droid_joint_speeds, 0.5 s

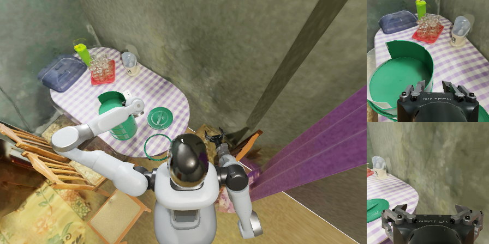R joints -106 73 32 129 14 -14 -2, 415 -216 226, 95 16 -27, 16 -99 -3, 102. L joints -65 -30 105 -115 -150 -1 -72, 558 351 396, 61 35 -71, 50 -87 0, 39. Camera -190 29 1470, 47 -3 -88, -5 -100 1

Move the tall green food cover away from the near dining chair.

[0.00, 0.00, 0.00, 0.00, 0.00, 0.00, 0.00, 0.00, 0.00, 0.00, 0.00, 0.02, 0.00, 0.01, 0.01, 0.60]
